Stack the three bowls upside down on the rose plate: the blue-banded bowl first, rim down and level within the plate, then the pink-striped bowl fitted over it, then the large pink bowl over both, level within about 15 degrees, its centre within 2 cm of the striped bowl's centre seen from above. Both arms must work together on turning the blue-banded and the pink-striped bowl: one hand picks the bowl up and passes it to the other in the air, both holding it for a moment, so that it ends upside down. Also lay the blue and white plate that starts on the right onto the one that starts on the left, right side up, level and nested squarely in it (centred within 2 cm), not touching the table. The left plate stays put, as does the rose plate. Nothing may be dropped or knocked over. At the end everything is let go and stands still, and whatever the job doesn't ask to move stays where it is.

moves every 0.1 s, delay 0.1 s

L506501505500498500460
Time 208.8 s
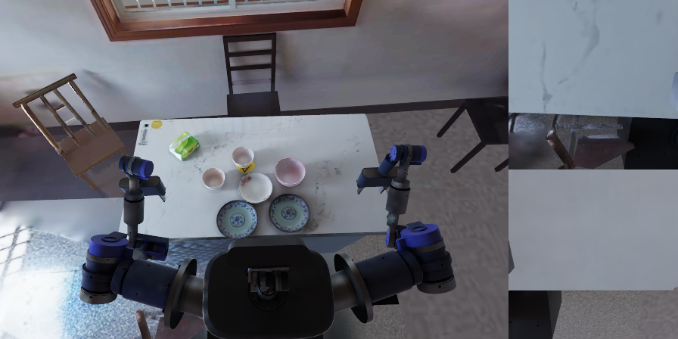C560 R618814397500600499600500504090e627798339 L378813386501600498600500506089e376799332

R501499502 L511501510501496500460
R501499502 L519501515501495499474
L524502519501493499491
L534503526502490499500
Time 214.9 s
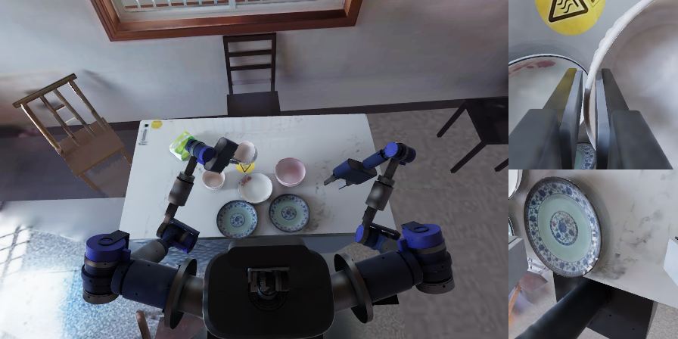C560 R569804401441581498581559503074e596797341 L472813434557577528555439558006e403794340

R444488507500500521500e467498491 L504494479510510480494
R443488506500500521500e469498489 L505494478509510480494
R444489506500499521500 L504493479509510480494
R444489506500500521500 L504493479509510480494e484511472
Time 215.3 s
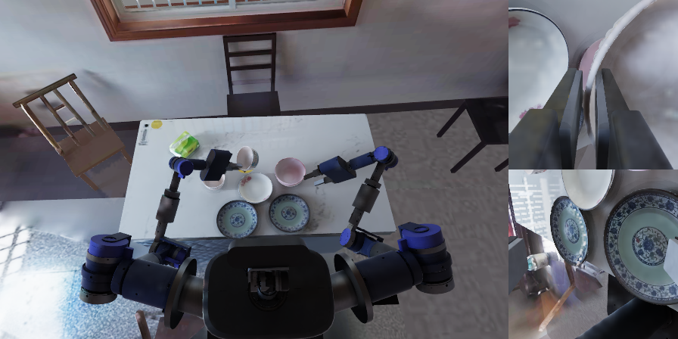C560 R544799404419558497558582503074e581796336 L474810426582551527540416537006e396802326

R443488506499500520500 L505492479509510480494e487508477
R442488506499499520500 L504494479509510480494
R445488507500500520500e482498485 L505492480509510480494
R447490506500500520500e487501484 L505491481509510480494
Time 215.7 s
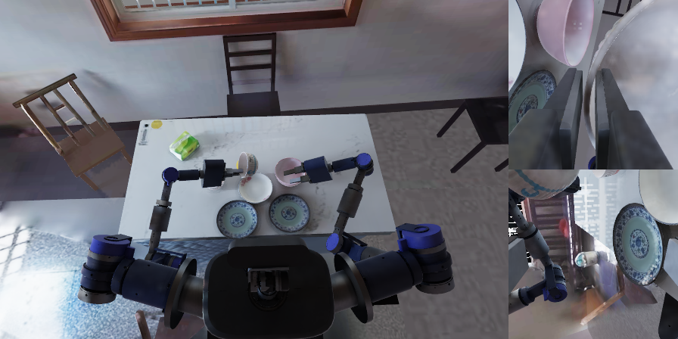C560 R519793406405530497530595502074e569793330 L477806417596520519517403517007e393806318

R454491504500500518500 L505493482508509482494
R458492504499500516500 L504493484507508484494
R469494503499500511500e498501494 L503494489505507488494
R479495502500500507500e506506495 L502495493503505491494
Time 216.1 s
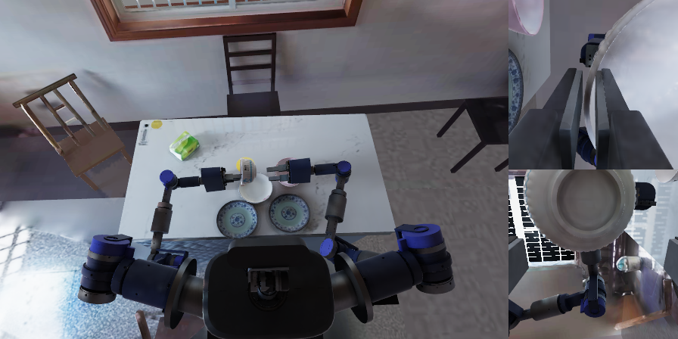C560 R501790407400507496507600500074e564792326 L479804410600496507495400504007e395806317

R484497502500500506500 L502496494503503493494
R485498502500500506500 L502497495503503494494e497499504
R492498501500500503500e504503499 L501498497501502497494e495499503
Re507504499
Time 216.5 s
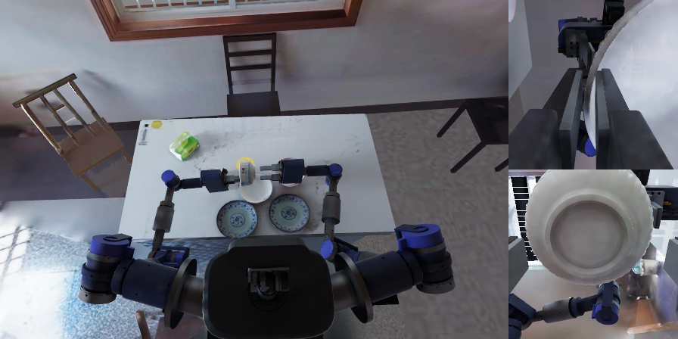C560 R495789407400500496500600500074e564793325 L479802408599487503487401500007e396805319

hold
hold
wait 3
R496499500
R492499500
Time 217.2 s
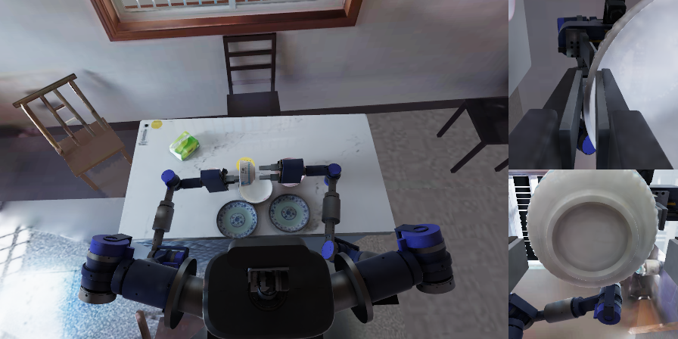C560 R496789408400500496500600500074e565794325 L479802408599487503487401500007e395805320

R488499500
R485499499e509506498
R488499499e514508498
R493501499
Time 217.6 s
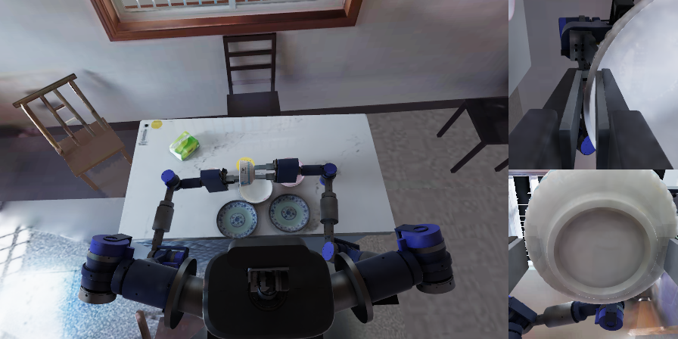C560 R490788408400500497500600501074e566794324 L479802408599487503487401500007e395805320

R497500500
hold
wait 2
R500500500500500500495
R500500500500500500495
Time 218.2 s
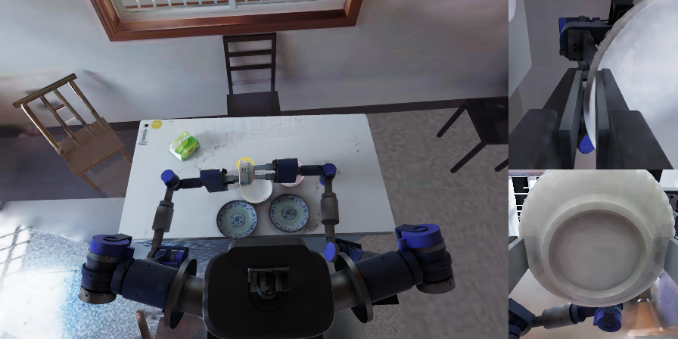C560 R490789408400500497500600501071e567795324 L479802408599487503487401500007e395805320

R499500500500500500490
R500500500500500500490
R500500500500500500490
R500500500500500500490
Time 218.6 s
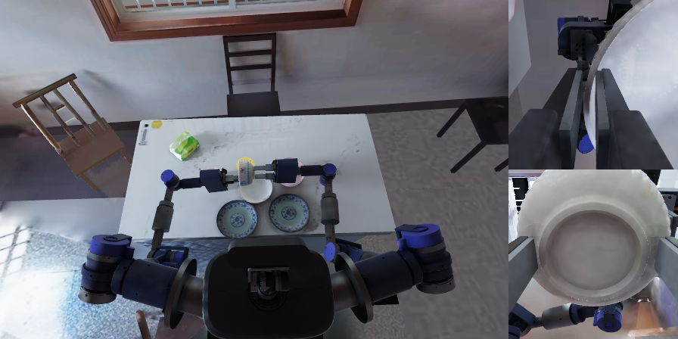C560 R490789408400500497500600501060e568795324 L479802408599487503487401500007e395805320

R500500499500500500490
R500500500500500500490
R501500500500500500495
R500500500500500500495
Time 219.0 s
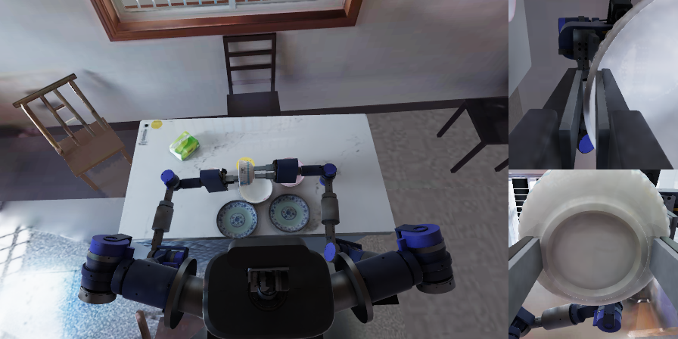C560 R490789408400500497500600501058e568795324 L479802408599487503487401501007e395805320

R500500500500500500495
R500500500500500500505
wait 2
L500500500500500500523
L500500500500500500523
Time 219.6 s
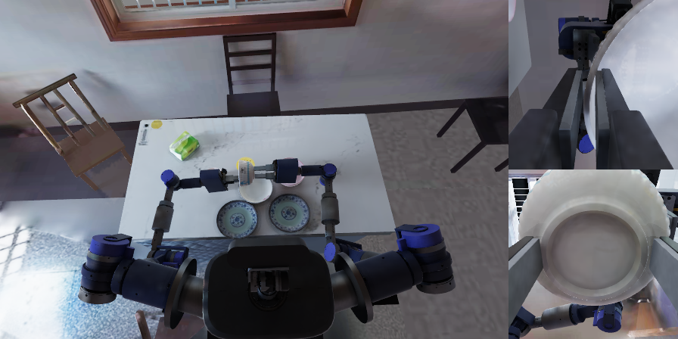C560 R490789408400501497501600501058e568795324 L479802408599487503487401501018e395805320

L500500500500500500510
hold
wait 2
R506500500 L494501500
R513500500 L488502500
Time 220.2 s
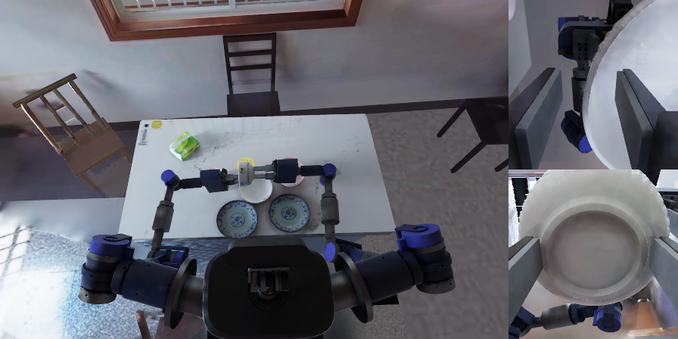C560 R490789408400500497500600500058e569796325 L479802408599487503487401501029e394805320

R511505501500500493500 L476504502500500503500
R508510503500500485500e523508508 L465506503500500507500
R503513504501500479500e525507513 L466508508501500516500
R499517506501500475500 L471510512501500524500
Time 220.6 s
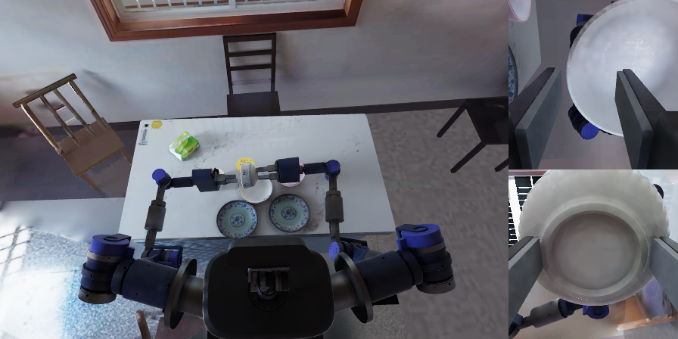C560 R494793409402521496521598500058e573797328 L466804409600500503500400501029e386804321

R497516506501500474500 L473510513501500526500
R497515506502500474500 L473510513501500526500
R497516505501500474500 L473510513501500526500
R497516505501500474500e502486531 L473509514501500527500
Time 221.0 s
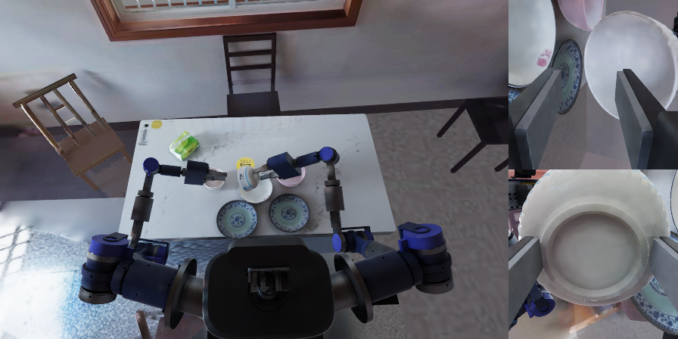C560 R492801411418557497557582501058e576794338 L455809414592539502539408502029e373799329

R497515506501499473500e500483533 L473509514501500527500
R498516507501499473500 L474509514501500526500e493482530
R497515507501500474500 L474509514501500526500e498481530
R496515506501500474500 L474508514501500526500
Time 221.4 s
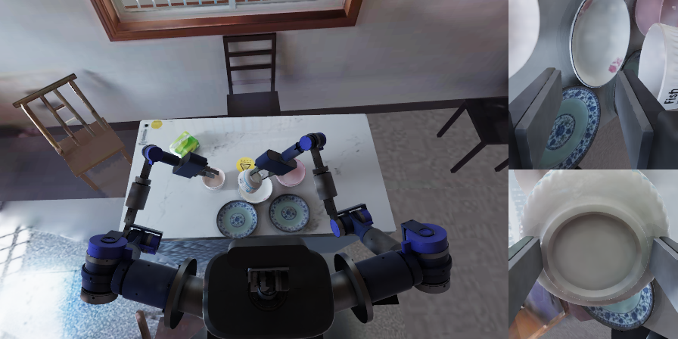C560 R492808414447585499585553503058e572785351 L443813420569572502572431503029e368791342

R496514506501499473500 L473508514501500527500
R496514506501499473500 L474508514500501526500
R496513506501500476500 L476507513500501523500
R497513505501500478500 L479506512501500521500
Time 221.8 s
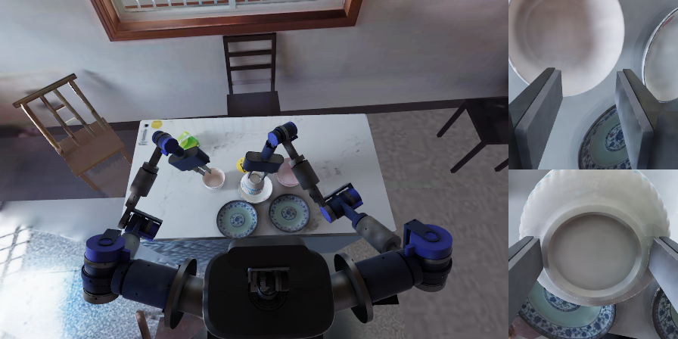C560 R491815416484599501599516503058e561772359 L432817425537593500593463503029e368782353

R498518503501500485500 L484505509501500517500
R498524502500500492500 L488503507500500512500
R499519500500500496500 L491503505500500509500
R500512499 L494502504500500507500
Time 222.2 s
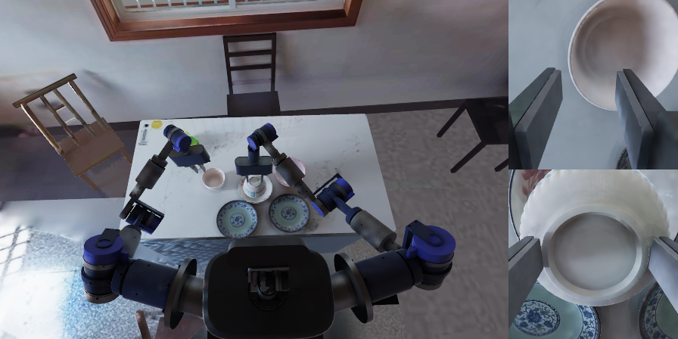C560 R491824416501600501600499503058e554765361 L426819428517599500598483503029e371777359

R499505500 L497501502500500504500
hold
hold
hold
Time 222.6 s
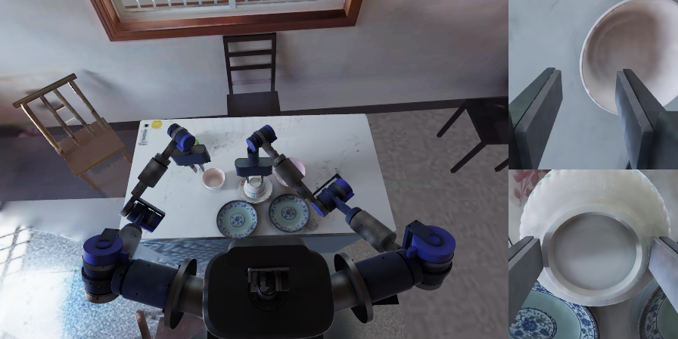C560 R490825416501600501600499503058e554765361 L425820428514599500599486503029e372777360

hold
R502505504 L500506498
R502509507 L499513497
R501511504 L499524495
R501512501 L499532494
R501511500 L500532495
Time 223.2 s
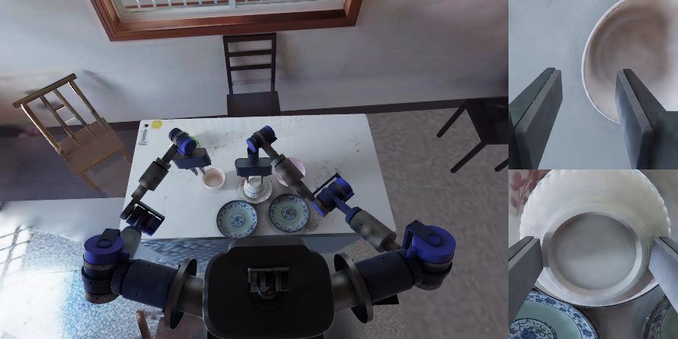C560 R490829418500600502600500503058e554765361 L425829426514599500599486503029e371779357

R500509500 L502529498
R500504500 L502521499
L502513499
L501506500
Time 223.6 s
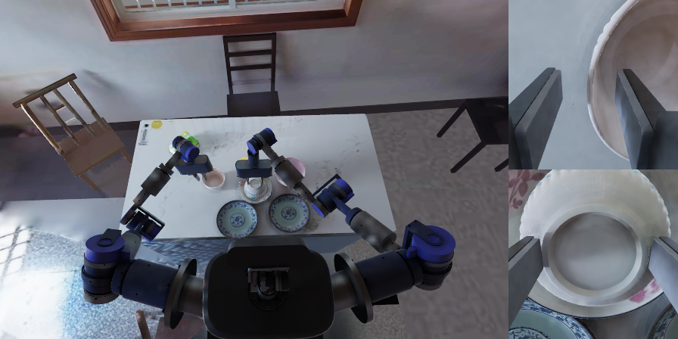C560 R490831418501600501600499503058e554765360 L425838426513599500599487504029e371782354

hold
hold
hold
R500500500500500500516 L500500500500500500471
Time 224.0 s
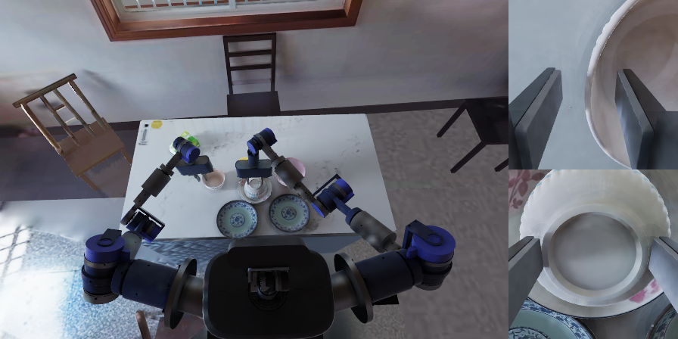C560 R490831418501600501600499503058e554765360 L425838426513599500599487504029e371782354

R500500500500500500516 L500501500500500500471
L500500500500500500489
L500500500500500500495
L500500500500500500495
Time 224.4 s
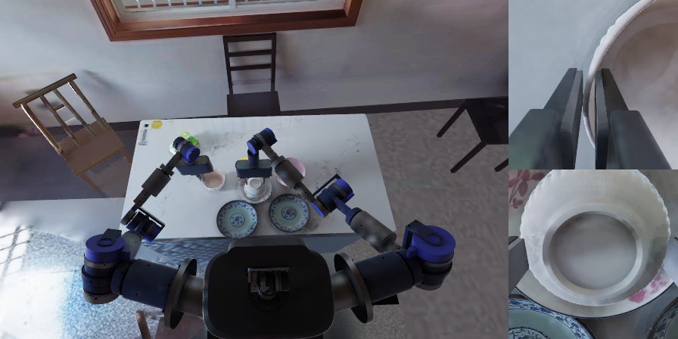C560 R490831418501600501600499503073e554765360 L425838426513599500599487503006e371782354

L500500500500500500495
R500494500 L500495500
R500489500 L500489500
R500480499500500506500 L500477500
R501472498500500511500 L501466500
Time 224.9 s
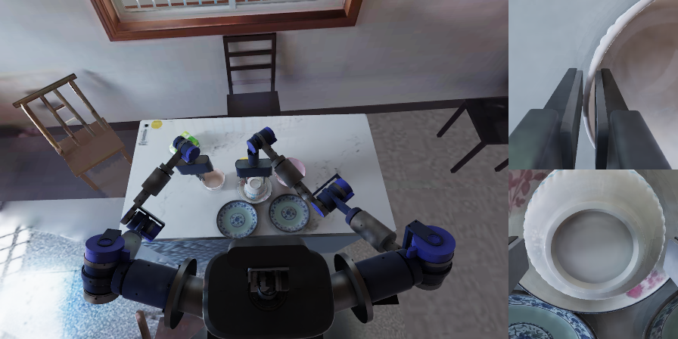C560 R490826418497600502600503503073e557768360 L426834425513599500599487503006e371781355

R504475497500500518500 L510460497500500491495
R505481494499500523500 L519457494500500484495
R507484493499500525500 L524471492500500479495
R506482494500500526500 L529485490500500475495
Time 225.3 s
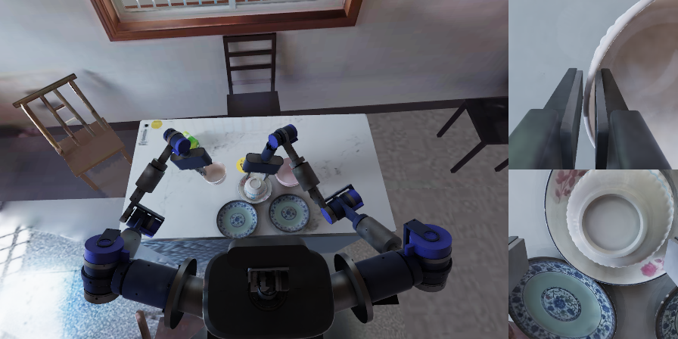C560 R491816415465594500594535504073e567779355 L433817424534594501594466503006e370782354

R507483494499501525500 L529490488500499475495
R506482494499500525500 L530490488500500475495e506524471
R505482493499500526500 L530492487500500475495e510524471
R505482493499501526500 L531491488499499475495
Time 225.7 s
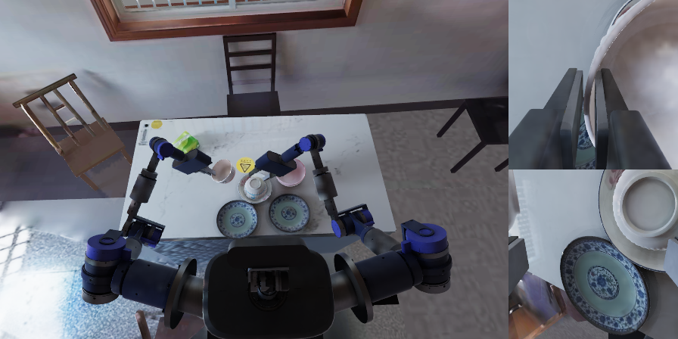C560 R493807413431573498573569503074e577791345 L446813419567574502574433502006e371791343

R506482493499500526500e515519473 L530491488499500475495
R506481494499500526500e512516474 L530490488500500475495
R505482494499501526500 L530491488499500475495
R505482494499500526500 L530491488499500475495
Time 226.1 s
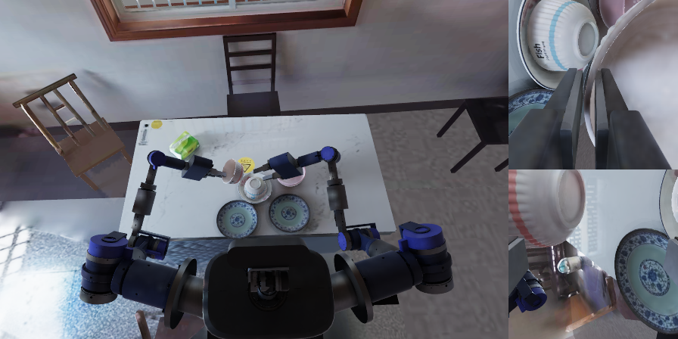C560 R495798411408540497540592503074e582798335 L460809415590544502544410501006e378799331

R505483494499500523500 L530491488500500475495
R504484495499501521500 L530491489499500475495
R503488496499500516500 L527492490499500478495
R502492497499500511500 L524492491499499480495e530506486
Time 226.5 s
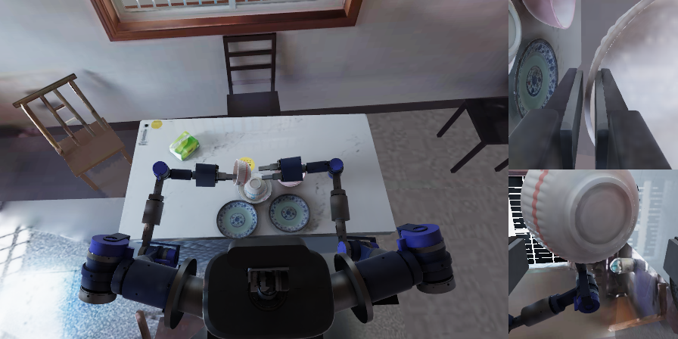C560 R497792409401510497510599501074e581800327 L472805410600509502509400500006e388804323

R501494498500500509500 L519494493499500485495e523503490
R501494498500500507500e505503497 L514495495499500489495
R500497499499500503500e508503499 L510496497500500492495
L508497497500500493495
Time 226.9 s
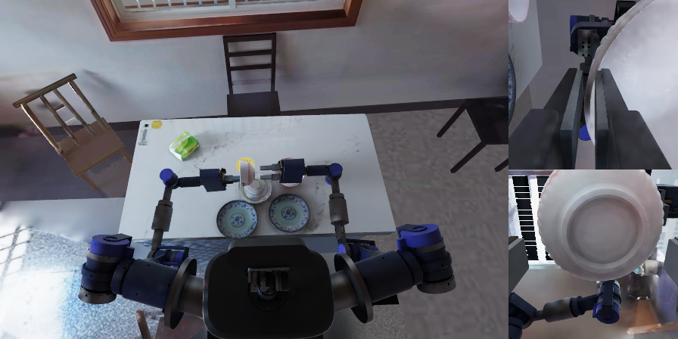C560 R497789408400500496500600501074e581800325 L479803408600491503491400500006e396805320

L504498499500500496495
hold
hold
hold
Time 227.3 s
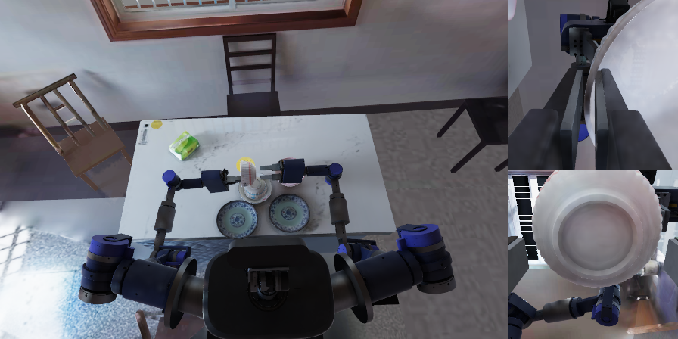C560 R497789408400500496500600501074e581801325 L480803408599487503487401500006e398805319

hold
R497500500
R493501501
R489501501
R486500500
R488500500
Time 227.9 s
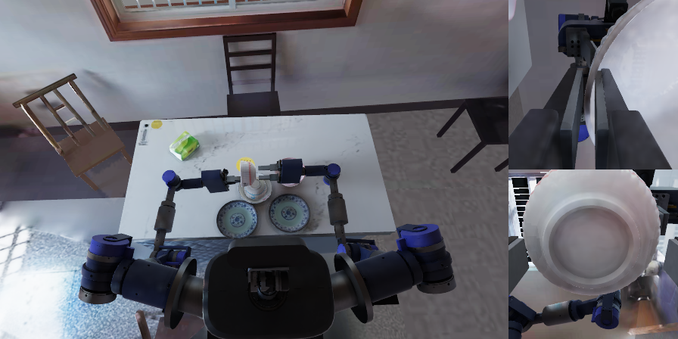C560 R493790408400501497501600500074e580800325 L480803408599487503487401500006e398805319

R492500500e504501501
R497500500e507502501
hold
hold
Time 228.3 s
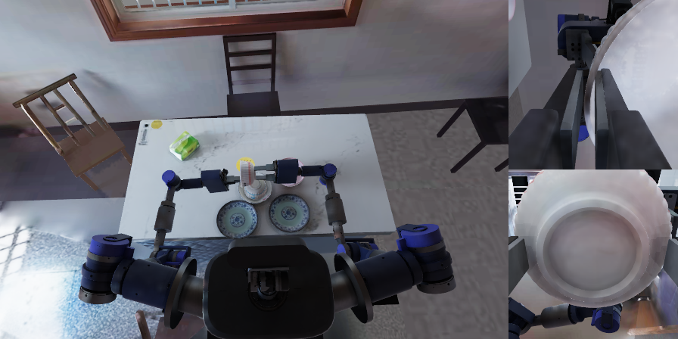C560 R491789408400500496500600501074e580800325 L480802408599487503487401500006e398805319

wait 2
R500500500500500501495
R500500500500500501495
R500500500500500500490
R499500500500500500490
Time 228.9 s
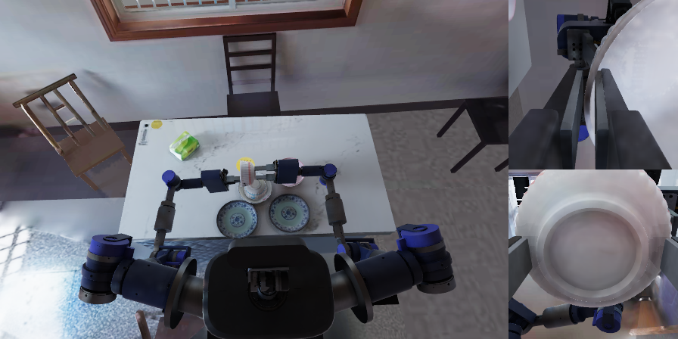C560 R491789408400500496500600500065e581800325 L480802408599487503487401500006e398805319

R499500500500500500490
R500500500500500500490
R500500499500500500490
R500500499500500500495
